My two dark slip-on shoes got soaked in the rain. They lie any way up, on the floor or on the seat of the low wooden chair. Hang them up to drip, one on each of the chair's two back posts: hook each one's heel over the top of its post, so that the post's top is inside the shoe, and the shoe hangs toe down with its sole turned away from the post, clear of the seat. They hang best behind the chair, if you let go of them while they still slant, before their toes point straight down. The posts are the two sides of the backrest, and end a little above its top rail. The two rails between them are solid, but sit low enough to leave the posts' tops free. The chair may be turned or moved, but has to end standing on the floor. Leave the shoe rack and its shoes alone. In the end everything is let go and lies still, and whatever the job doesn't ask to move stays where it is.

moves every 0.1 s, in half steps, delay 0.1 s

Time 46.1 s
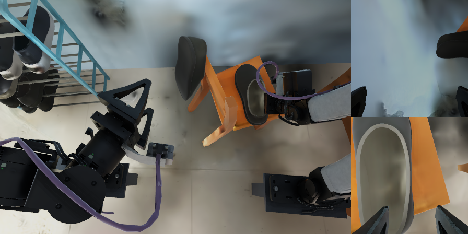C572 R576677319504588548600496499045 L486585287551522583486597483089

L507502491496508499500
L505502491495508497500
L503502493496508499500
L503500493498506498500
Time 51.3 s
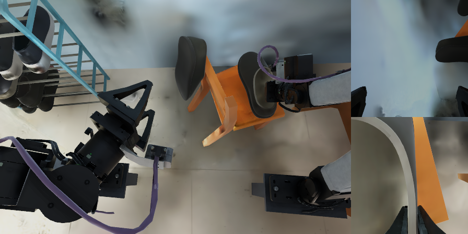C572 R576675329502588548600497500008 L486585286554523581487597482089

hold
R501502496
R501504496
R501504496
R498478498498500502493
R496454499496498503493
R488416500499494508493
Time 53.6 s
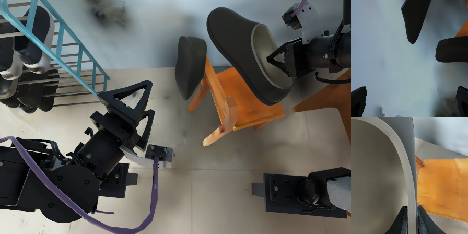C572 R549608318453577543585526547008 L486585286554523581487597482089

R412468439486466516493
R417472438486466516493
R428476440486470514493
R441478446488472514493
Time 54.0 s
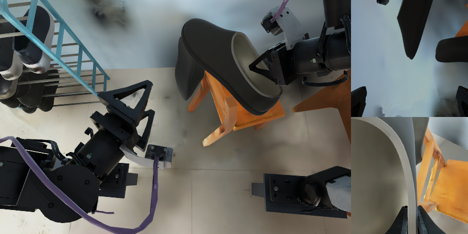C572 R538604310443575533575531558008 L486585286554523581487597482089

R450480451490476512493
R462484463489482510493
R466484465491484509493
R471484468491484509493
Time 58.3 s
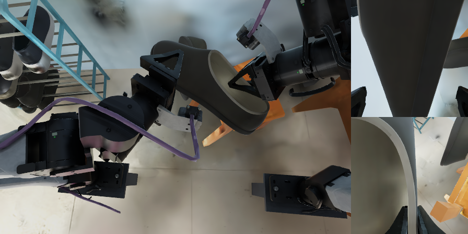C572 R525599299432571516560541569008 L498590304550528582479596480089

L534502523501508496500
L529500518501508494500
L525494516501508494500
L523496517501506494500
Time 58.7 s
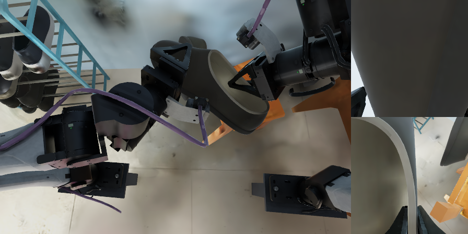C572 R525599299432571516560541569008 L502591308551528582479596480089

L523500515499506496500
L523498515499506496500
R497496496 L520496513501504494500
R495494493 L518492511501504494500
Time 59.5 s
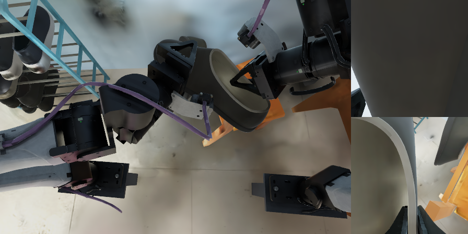C572 R527600301435573519562537569008 L504593310553529580478595481089

R490492489495496507493 L511488508501500492460
R490492489497496507493 L511488508501500492460
R490490489497496507493 L509490509501500494460
R490490489495496507493 L509490507501500494460
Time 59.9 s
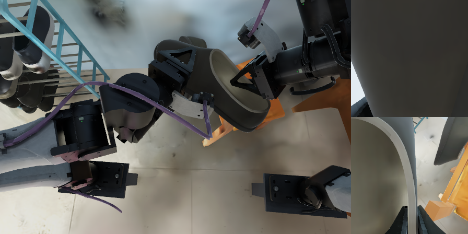C572 R527600301435573519562537569008 L505593310553528580478596480054

R490492489495496507493 L509490507501500494460
R490492489495496507493 L509490507501500494460
R490490489495496507493 L509490507
R490490489495496507493 L509490507
R490492489495496507493 L509490507
R490492489495496507493 L509490507
R490490489495496507493 L509490507
R490490489495496507493 L509490507
R490490487495496507493 L509490507
R490490489495496507493 L509490507
R490490487495496507528 L509490507
R490490487495496507528 L509490507
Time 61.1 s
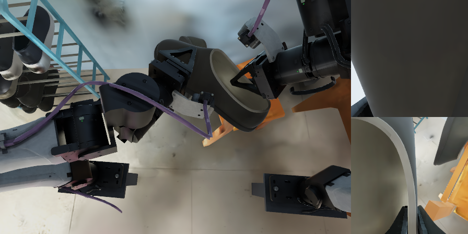C572 R527600301435573519562537569011 L505593311553528580478596480054

R492492489497496505520 L507490505
L504484501501500494490
L504484501
L504484501
R522486501501502496500 L504484501
R543472501503504493500 L504484501
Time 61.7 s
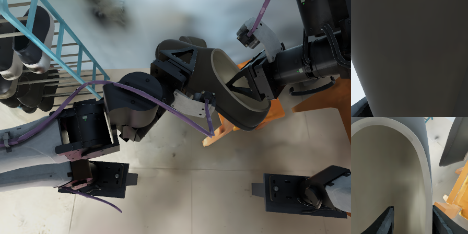C572 R526599300432572517560540569035 L505593311553528580478596480054

R562454496503504493500 L502486502
R573448487503502491500
R572462479500502488500 L496504501
R584488481488506488500 L496496499
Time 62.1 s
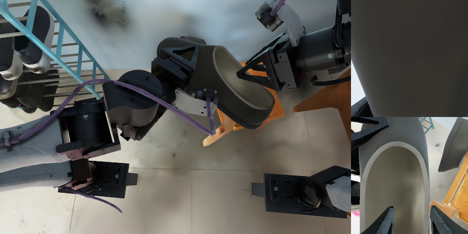C572 R530587301428567520557540571035 L506593312553528580480596480054

R597512487476510488500 L498486498
R595544501467516493500 L495496497495504495490
R580568508460516500500 L491510493485508496490
R566586506455516507500 L493522493473514494490
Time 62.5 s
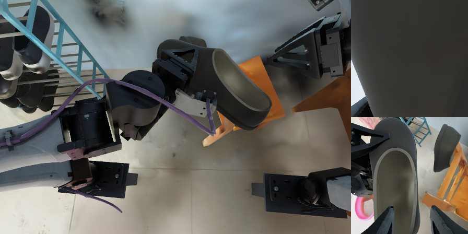C572 R541581302426563522559546566035 L506594312553530579477595479054

R564592506455518511500 L495530491464516491490
R564590506455520513500 L502534486456518491490
R565586504458522517500 L505532479451520487490
R565582504458522519500 L508526472449520486490
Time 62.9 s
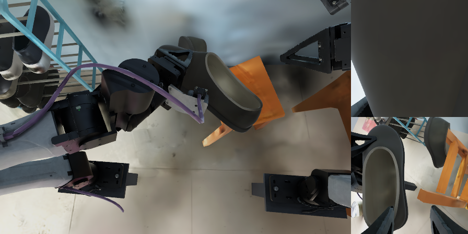C572 R550588307420557521558563552035 L503600313556542572476591465054

R565582502456522519500 L510524470447520484490
R561578499458520519500 L509524466445520486490
R556576495459518521500 L511526464443518487490
R549570488460514518500 L510528460442518489490
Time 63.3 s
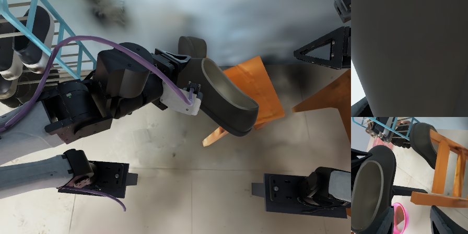C572 R559596312416547525553576536035 L502605311562554557478581447054

R540564484462512516500 L512532458440518491490
R525552476467506509500 L511532456440518493490
R513542468472502502500 L511530456438518493490
R507536465473498498500 L511528454438518493490
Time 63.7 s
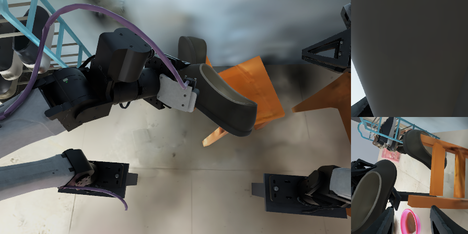C572 R565600315413540528547584527035 L502609309566565539477566429054

R505538465473498496500 L509528454439518495490
R507540465473498496500 L508528450439518495490
R507540467473498496500 L508528448437520496490
R507536469475498496500 L504530447435520496490
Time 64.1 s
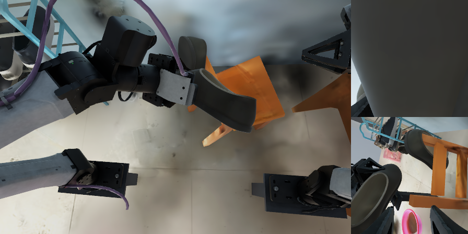C572 R565600314412539528546585526035 L502614307567571520475547416054

R504528475481498493500 L502530445435520496490
R503520479487496492500 L499530441433520496490
R502512486491498493500 L498526438432520494490
R501506492495498495500 L498522436432520494490
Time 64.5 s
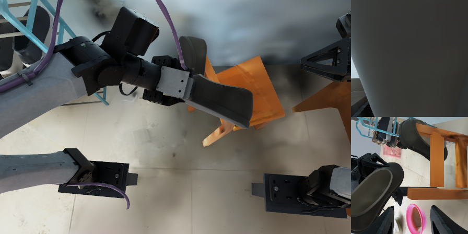C572 R566604311413542524547586520035 L502620305567574499471525407054

R502504498 L498520434432520492490
L497516432430520491490
L499512429429518489490
L501508427427518489490
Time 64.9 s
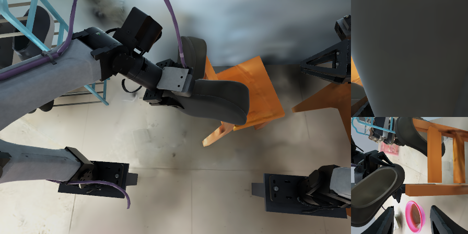C572 R566605310413544522548586518035 L501625302566572479468501405054

L504500424427516487490
L507494426425516485490
L509490428423512484490
L514488433421510484490
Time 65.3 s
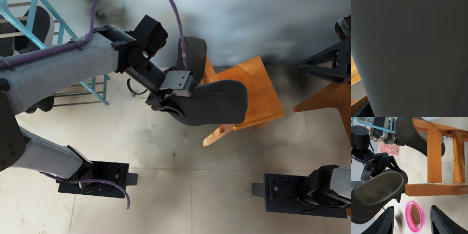C572 R566605310413544522548586518035 L502630298565564459463479409054

L516486435421508484490
L519486440421504484490
L522484444425502485490
L516476449435500486490
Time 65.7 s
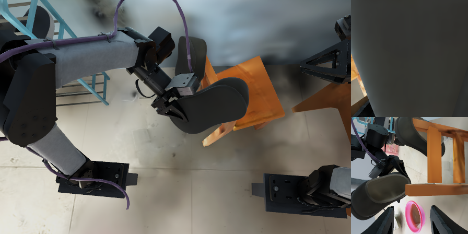C572 R566605310413544522548586518035 L505635294565550443460459418054

L514474457446498488490
L510472460454498489490
L510476462456498491490
L508482462458498492490
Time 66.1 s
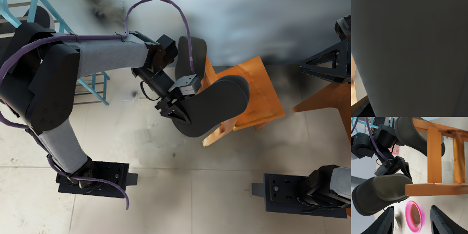C572 R566605310413544522548586518035 L507637293566542437459451424054

L508484462458498492490
L509484464460498492490
L509482466462498492490
L507478469465498493490
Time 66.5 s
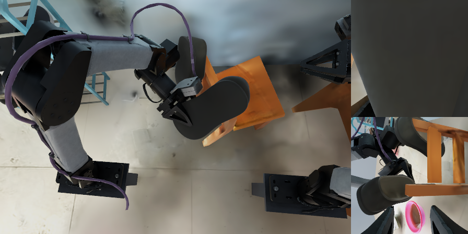C572 R566605310413544522549586518035 L508640292566538435458447426054

L505472469467498493490
L504468471469496493490
L503468469469496493490
L501468469469496493490
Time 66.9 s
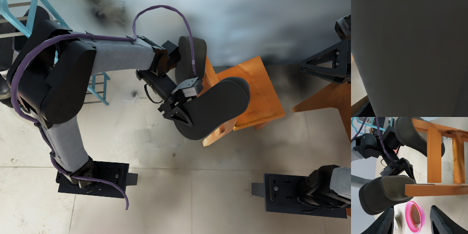C572 R566605311413544523549585518035 L508641292566538435458447427054

L501468467467498495490
L499470468467498497490
L496474472469498499490
L497478480475496498490
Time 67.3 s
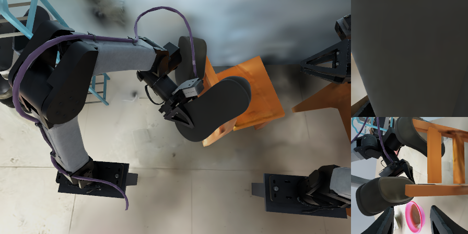C572 R566605311413544523548586518035 L509639290566533433457444429054

L496482486482496499490
L497488492488498500490
L497494496494498501490
hold
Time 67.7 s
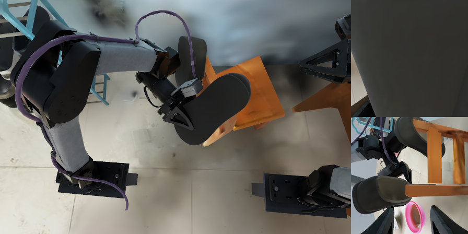C572 R566605311413544523548586518035 L509636288568526431457438434054

hold
hold
hold
hold
L504510501505498503490
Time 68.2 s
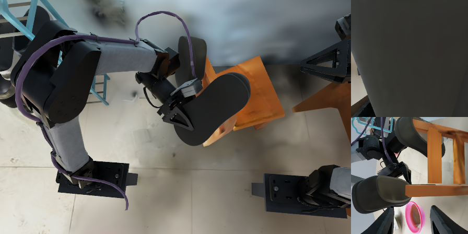C572 R566604311413544523548586518035 L508636288568525431457437435054

L508514501505494505490
L513540504507496503490
L519554507510498500490
L525566514512500496490
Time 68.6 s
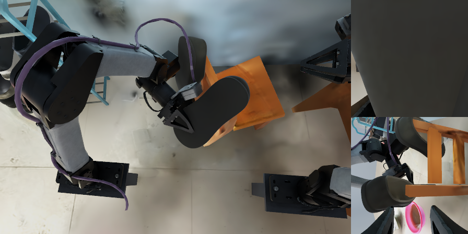C572 R566604311413544523548586518035 L509640287569526432461435435054

L520578513508500499490
L516572510506500499490
L509558507508500499490
L505544505510502496490
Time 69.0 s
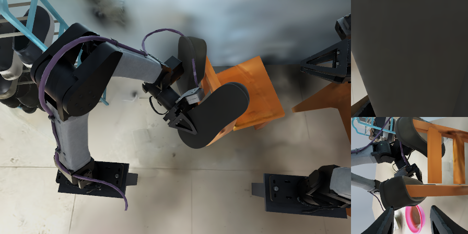C572 R566604311413544523548586518035 L511650288569526433462435435054

L503536504510502496490
L498532500508502499490
L496528499508502499490
L494526499508502499490
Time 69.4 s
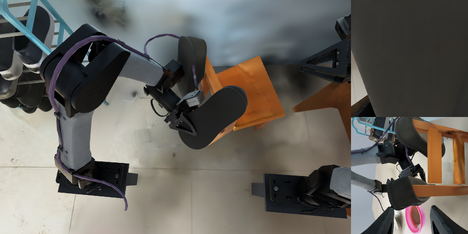C572 R566604311413544523548586518035 L511654288569526433461435434054

L492528499508502499490
L490528500508502499490
L490528498508502499490
L492524499508502499490
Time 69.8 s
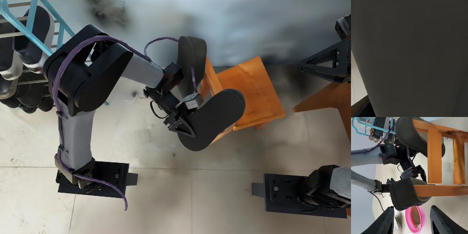C572 R566604311413544523548586518035 L510656287569526433461435435054

L494520503508502499490
L497516505508500499490
L499514506508500499490
L499512506508500499490
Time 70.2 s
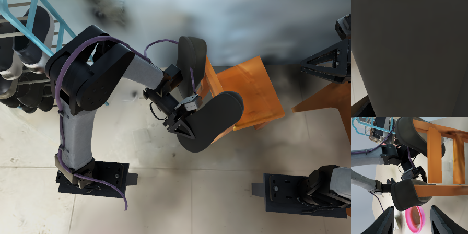C572 R566604311413544523548586518035 L509658286569526432460436435054

L499510506508500499490
L497510507506500501490
L497510505
L496508503
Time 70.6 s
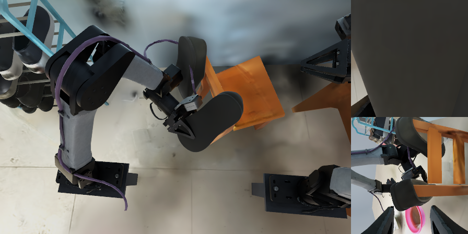C572 R566604311413544523548586518035 L509658286569527433460437434054

L496508503
L496506501
L496506501
L496506499
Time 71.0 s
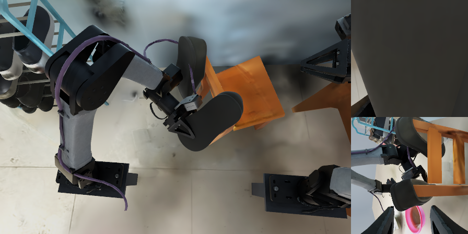C572 R566604311413544523548586518035 L509658287569527433459439432054

L496506499
L498506498
L498506498
L498506498
L498504498
L498504498
L498504498
L498504498
L498504498
L498504498
L498504498
L498504498
L498504498498500502537
L498504498498502502537
L498504498498500502530
L504494499
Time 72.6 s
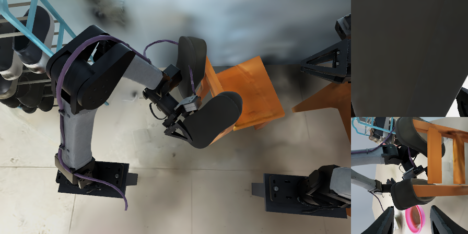C572 R566604311413544523548586518035 L508660287568529433461437433089

L507488503501500494500
L507488503501500494500
L507488503501500494500
L493488509501500492500
L480488515501498492500
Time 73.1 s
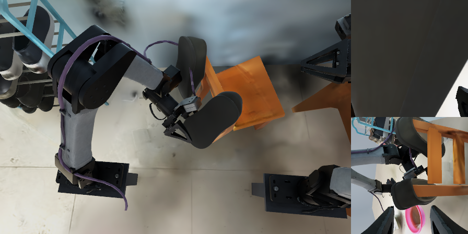C572 R566604311413544523548586518035 L508660286568530433461437433089

L456492529501498492500
L435500534
L447504520
L437506510
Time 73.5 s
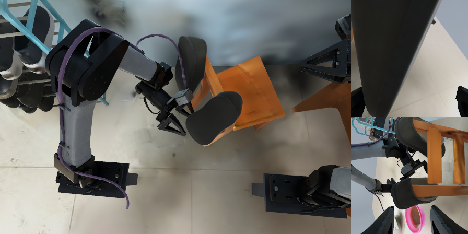C572 R566604311413544523548586518035 L502660293572528436461439431089

L434506504498508502500
L432508508498508502500
L440508507499506504500
L450506502498508502500
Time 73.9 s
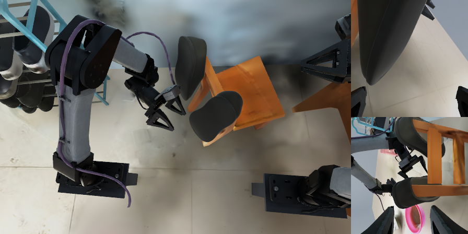C572 R566604311413544523548586518035 L493660297572527436462439431089

L459504496498510502500
L464506500498510502500
L464506500498508502500
L469506499496508503500
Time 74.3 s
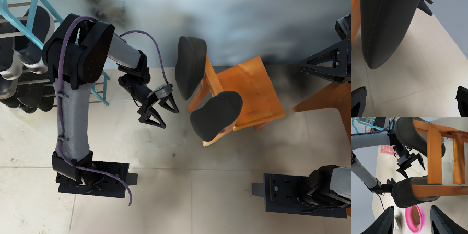C572 R566604311413544523548586518035 L488661299572527436461440430089

L473506496497506505500
L475506496497506505500
L475504496497506505500
L475504496494506503500
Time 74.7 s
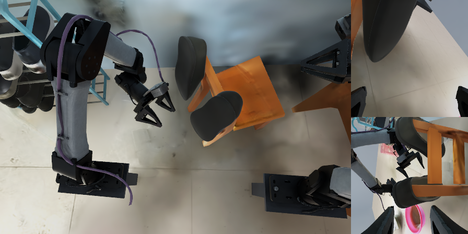C572 R566604311413544523548586518035 L485661300571528436460441430089

L481504495494506503500
L485504492494506503500
L488502490494506503500
L490502489494504503500
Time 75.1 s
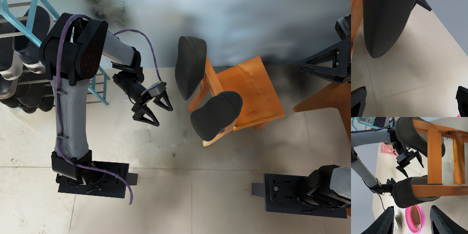C572 R566604311413544523548586518035 L483662301571528435460441430089

L493502491495504505500
L493504491495504505500
L493502491494502503500
L495502495
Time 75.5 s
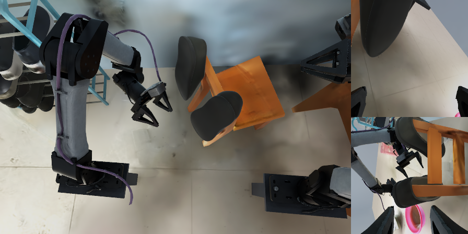C572 R566604311413544523548586518035 L483662300570528434459440431089

L497500496
hold
hold
hold
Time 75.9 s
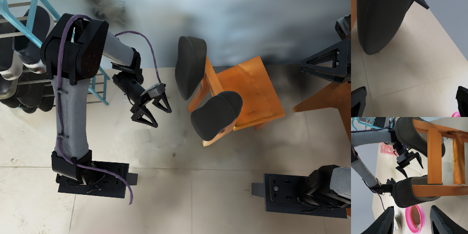C572 R566604311413544523548586518035 L482662299569527433460438432089

hold
hold
hold
hold
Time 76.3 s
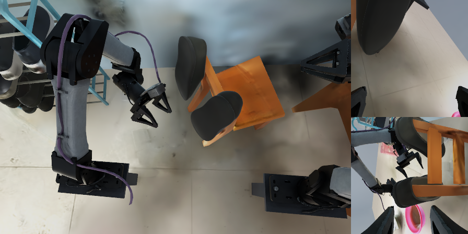C572 R566604311413544523548586518035 L482662299569527433460438432089

hold
hold
hold
hold
